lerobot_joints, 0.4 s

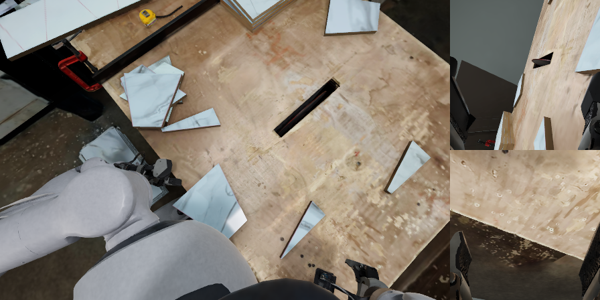R joints -92 87 97 -125 -40 -40 -14, 317 -237 151, 6 -8 -100, 79 61 -1, 95. L joints 169 -78 -117 -120 119 34 76, 87 265 110, 78 -62 9, -11 -29 -95, 92. Camera 167 119 755, 14 19 -97, 82 -58 0
{"right_j1.pos": -92.3, "right_j2.pos": 86.8, "right_j3.pos": 97.1, "right_j4.pos": -125.5, "right_j5.pos": -40.1, "right_j6.pos": -39.6, "right_j7.pos": -14.4, "right_grip.pos": 79, "left_j1.pos": 168.5, "left_j2.pos": -78.2, "left_j3.pos": -117.4, "left_j4.pos": -120.1, "left_j5.pos": 119.0, "left_j6.pos": 33.8, "left_j7.pos": 75.6, "left_grip.pos": 76}

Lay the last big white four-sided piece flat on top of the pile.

{"right_j1.pos": -92.3, "right_j2.pos": 86.8, "right_j3.pos": 97.1, "right_j4.pos": -125.5, "right_j5.pos": -40.1, "right_j6.pos": -39.6, "right_j7.pos": -14.4, "right_grip.pos": 79, "left_j1.pos": 168.9, "left_j2.pos": -87.4, "left_j3.pos": -120.0, "left_j4.pos": -115.7, "left_j5.pos": 137.1, "left_j6.pos": 44.4, "left_j7.pos": 78.8, "left_grip.pos": 77}
